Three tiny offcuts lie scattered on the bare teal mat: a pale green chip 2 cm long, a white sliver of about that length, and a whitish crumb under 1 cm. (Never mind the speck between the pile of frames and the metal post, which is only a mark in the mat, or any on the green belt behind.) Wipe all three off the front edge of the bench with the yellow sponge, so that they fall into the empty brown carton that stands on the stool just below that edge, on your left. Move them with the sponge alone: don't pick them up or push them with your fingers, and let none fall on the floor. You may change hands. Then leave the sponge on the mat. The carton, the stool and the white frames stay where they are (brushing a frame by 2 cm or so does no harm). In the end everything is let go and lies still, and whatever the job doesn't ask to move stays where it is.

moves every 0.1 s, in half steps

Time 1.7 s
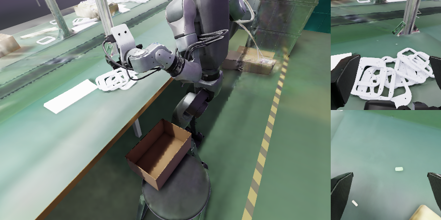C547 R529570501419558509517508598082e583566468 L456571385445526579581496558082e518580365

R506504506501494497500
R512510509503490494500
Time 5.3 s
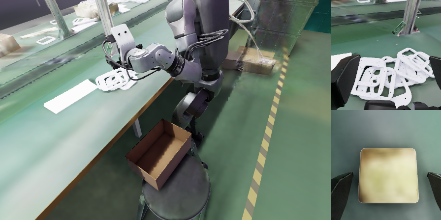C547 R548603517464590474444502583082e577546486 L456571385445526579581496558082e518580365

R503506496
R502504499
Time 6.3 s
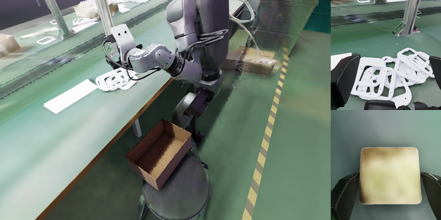C547 R548604517464589474445502583061e577547486 L456571385445526579581496558082e518580365

R500500500500498500460
R502500499500498500460
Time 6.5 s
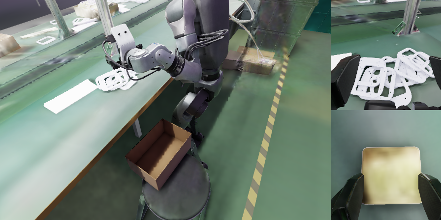C547 R548604516464590473445503583054e577547486 L456571385445526579581496558082e518580365

R501498502500500500460
R500500500500500500460
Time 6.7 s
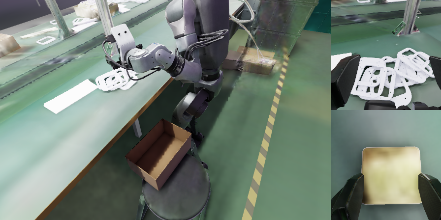C547 R548604517464589473444502583054e577547486 L456571385445526579581496558082e518580365

hold
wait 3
R500490500
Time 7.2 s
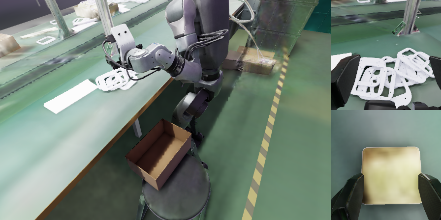C547 R548604517464590473444502583054e577547486 L456571385445526579581496558082e518580365

R498480501
R488466502
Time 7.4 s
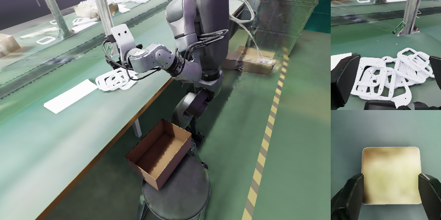C547 R548602517465590474445503583054e578545486 L456571385445526579581496558082e518580365

R475456505501496502490
R451464507499492503490
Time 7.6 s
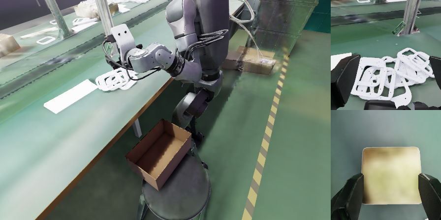C547 R546598517465590473443502582054e577543487 L456571385445526579581496558082e518580365

R430476509499490503490e465488524
R418494509498488501490e452504529
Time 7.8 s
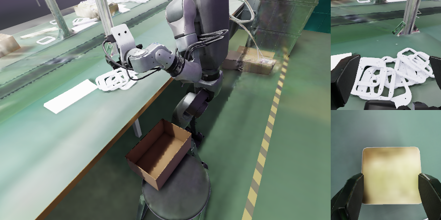C547 R538596519464589473440500580054e574543489 L456571385445526579581496558082e518580365

R422510507498488497490
R438528504497492495490
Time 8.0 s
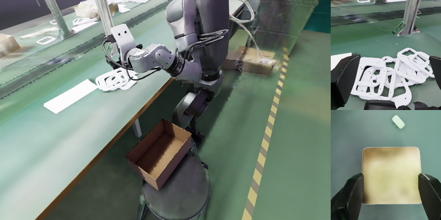C547 R529596519464588471436499577054e569545492 L456571385445526579581496558082e518580365

R463538502497494490490
R483538503498496492490
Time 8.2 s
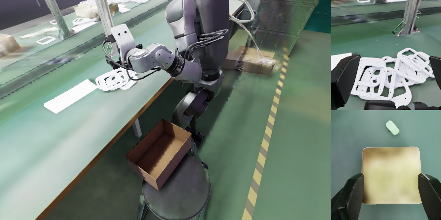C547 R525599519466589469435501576054e565548493 L456571385445526579581496558082e518580365

R493536504
R501532502
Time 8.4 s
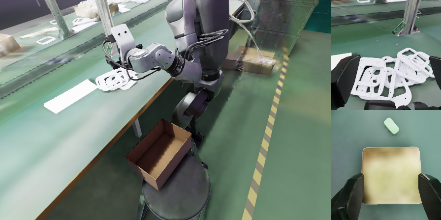C547 R525602519467589468435503576054e562550493 L456571385445526579581496558082e518580365

R501526502e489502504
R498514501e493494504
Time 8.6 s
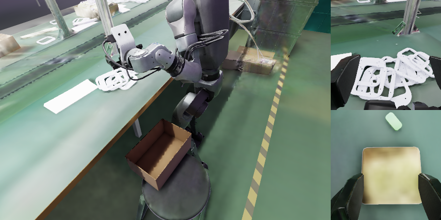C547 R525604520468589469434503575054e561550493 L456571385445526579581496558082e518580365

R496504500
R497500499
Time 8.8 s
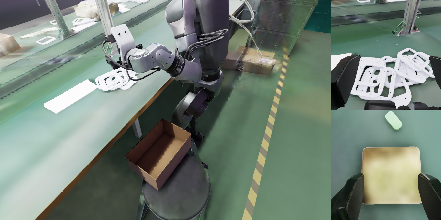C547 R525605520468589469434503575054e561550493 L456571385445526579581496558082e518580365

hold
hold
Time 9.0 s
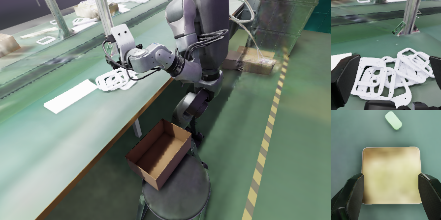C547 R525605520468589469434503575054e561550494 L456571385445526579581496558082e518580365

R494500497500496500490
R490500494500492500490
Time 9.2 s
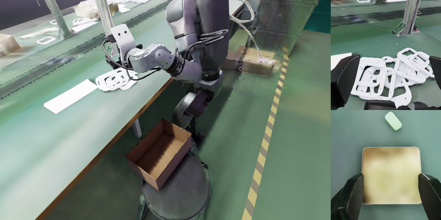C547 R525605520468590469434503575054e561549494 L456571385445526579581496558082e518580365

R480500488500482500490
R471502482500476500490
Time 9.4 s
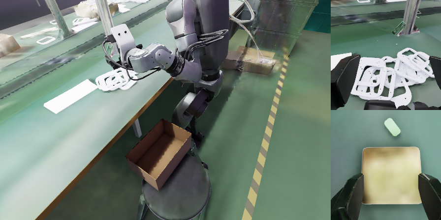C547 R523604519470589467430502571054e559550494 L456571385445526579581496558082e518580365

R462504468500468500490
R456502458500464500490
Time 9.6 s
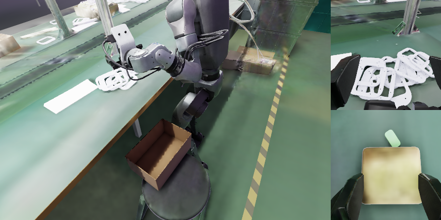C547 R520605516473589465424502565054e557551494 L456571385445526579581496558082e518580365

R448502444500458500490
R444502435500456500490
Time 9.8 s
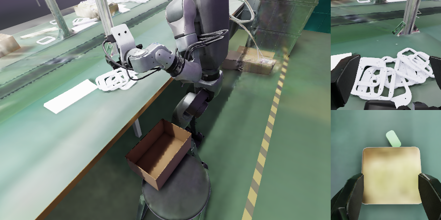C547 R515605511477589462417502555054e556551494 L456571385445526579581496558082e518580365

R451502436500460500490e481490506
R456502437500466500490e482488505
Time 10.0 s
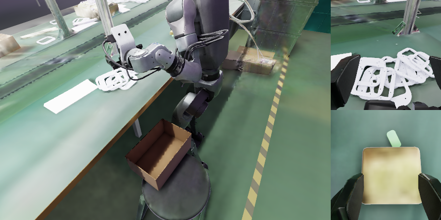C547 R511604506482590460411502545054e554550495 L456571385445526579581496558082e518580365

R464502431497470499490
R464502426497472499490
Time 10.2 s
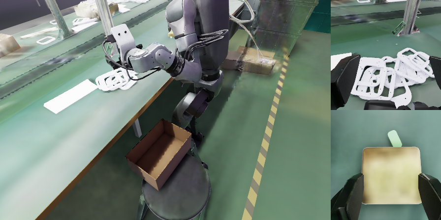C547 R508605501486589458407503537054e553550495 L456571385445526579581496558082e518580365

R465500425500476500490
R469500428500478500490
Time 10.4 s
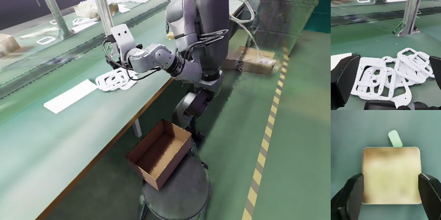C547 R505605495489589457405503531054e552550495 L456571385445526579581496558082e518580365

R471498422501480502490
R471498418501482502490
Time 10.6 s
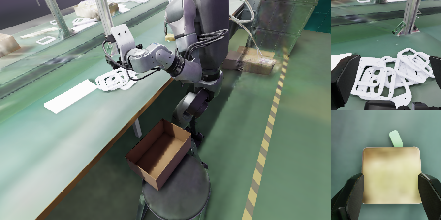C547 R503605488491590456403503526054e552550495 L456571385445526579581496558082e518580365

R474498416501486502490
R475498418501488502490e482498501
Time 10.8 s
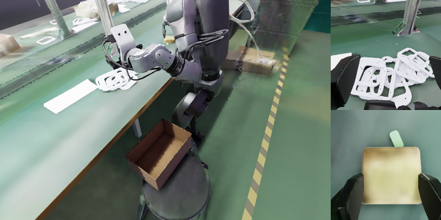C547 R501605481493589456403503522054e551550495 L456571385445526579581496558082e518580365

R479498429501492502490e480498502
R486498437498492501490
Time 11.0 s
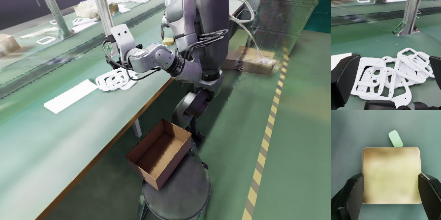C547 R500605476494590457402503520054e549550495 L456571385445526579581496558082e518580365

R491498455
R491498466
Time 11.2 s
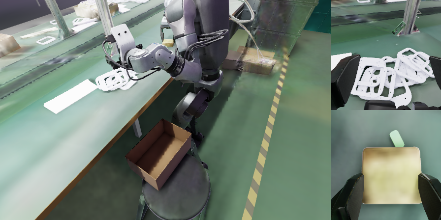C547 R499605472494590456402504520054e548551495 L456571385445526579581496558082e518580365

R492496482
R493496488
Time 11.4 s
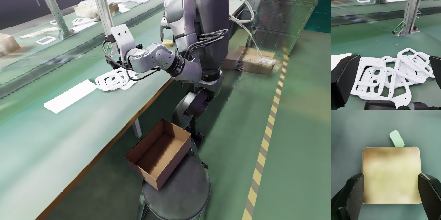C547 R499605471495590456402504520054e548551495 L456571385445526579581496558082e518580365

R495496491
R493496492
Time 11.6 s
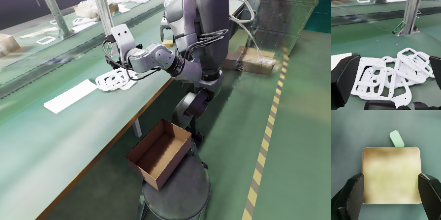C547 R499605471494590456402504520054e548551495 L456571385445526579581496558082e518580365

R494496494
R494496494
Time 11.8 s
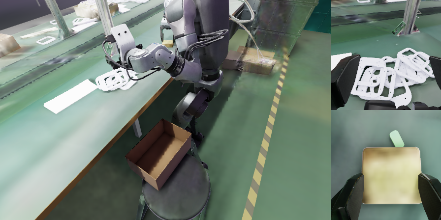C547 R499605471494589456402504519054e548551495 L456571385445526579581496558082e518580365

R495496496
R496496497
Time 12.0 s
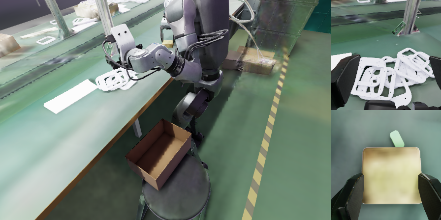C547 R499605470495589455402503519054e548551495 L456571385445526579581496558082e518580365

R496498497
R497498499
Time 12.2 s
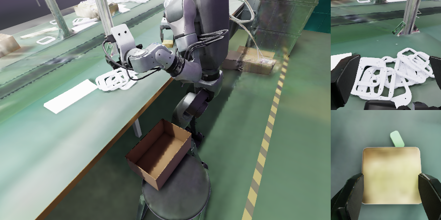C547 R499605470495589455402503518054e548551495 L456571385445526579581496558082e518580365

hold
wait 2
R499486503
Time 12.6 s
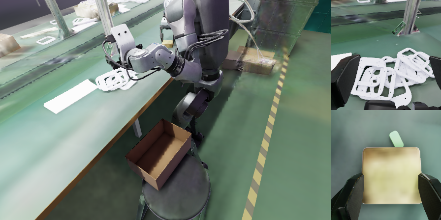C547 R498604470494589455402503518054e548551495 L456571385445526579581496558082e518580365

R501474502
R515460506500504500490
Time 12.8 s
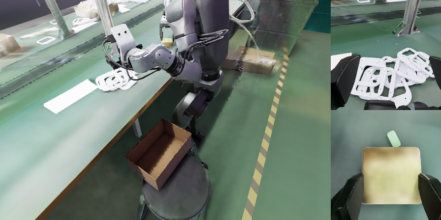C547 R498602471493590456402502519054e549549495 L456571385445526579581496558082e518580365

R528452505499510498490
R557458512499530498490
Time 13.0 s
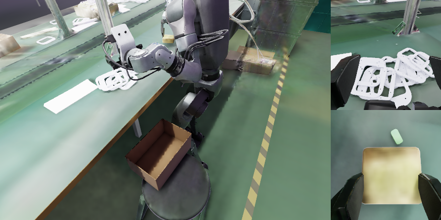C547 R502597472492590457403502523054e553545496 L456571385445526579581496558082e518580365

R579468515497546499490
R593478519497566502490
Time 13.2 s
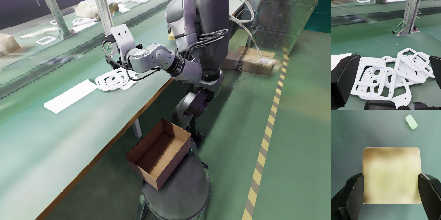C547 R511596476486591460408504540054e562537494 L456571385445526579581496558082e518580365

R589482517496574505490
R585486513495578507490
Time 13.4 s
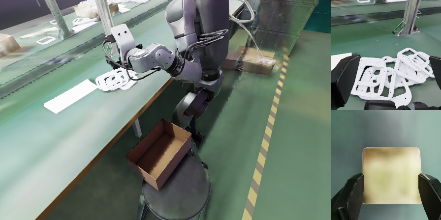C547 R522595479479592466420504560054e567523489 L456571385445526579581496558082e518580365

R573488512495580512490
R579500515493582513490
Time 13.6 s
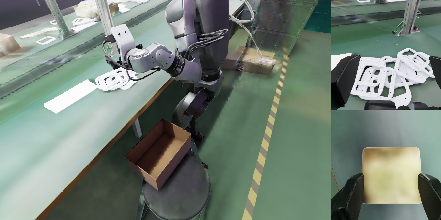C547 R527593481468591472435500576054e566511484 L456571385445526579581496558082e518580365

R595516523491580509490
R580522513490554499490
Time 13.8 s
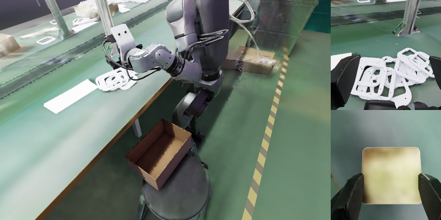C547 R531593483457588478451499587054e568510481 L456571385445526579581496558082e518580365

R568524503493530488490
R537512500497512490490
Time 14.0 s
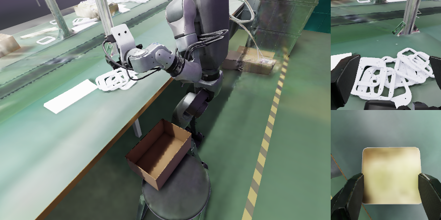C547 R535595483458588478457502590054e569510481 L456571385445526579581496558082e518580365

R523506504499506494490
R520506503499504494490
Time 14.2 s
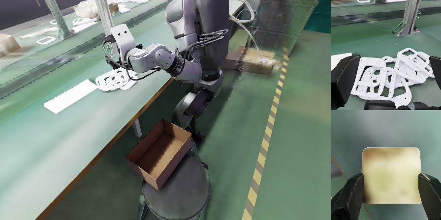C547 R536595483458588479458502591054e570510481 L456571385445526579581496558082e518580365

R521506504501504493490
R515504503499504494490
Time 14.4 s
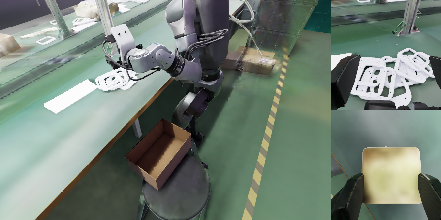C547 R537595483459589479459502591054e570510481 L456571385445526579581496558082e518580365

R510504501
R505502502
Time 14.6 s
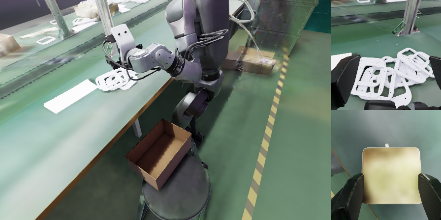C547 R538596483460589479459503591054e570510481 L456571385445526579581496558082e518580365

hold
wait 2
R507504501
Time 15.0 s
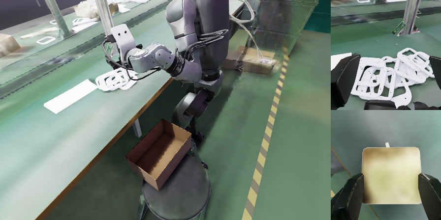C547 R538596483460589479459503591054e570510481 L456571385445526579581496558082e518580365

R513508502500502500490
R521520504503504501490
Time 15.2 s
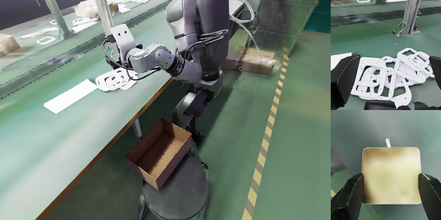C547 R540597483460590480461503592054e570511481 L456571385445526579581496558082e518580365

R524528503501506502490
R522532502
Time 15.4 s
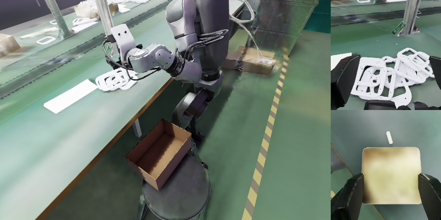C547 R542599484460589481463503593054e570513483 L456571385445526579581496558082e518580365

R515530503500504500490
R507526501502504499490
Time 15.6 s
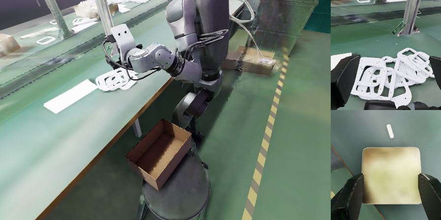C547 R543602484459589481464503593054e570515484 L456571385445526579581496558082e518580365

R504522500
R504514500
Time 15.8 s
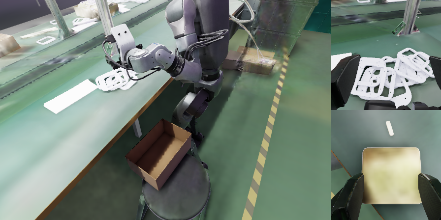C547 R543604484459590482465502594054e570516485 L456571385445526579581496558082e518580365

R502506499
hold
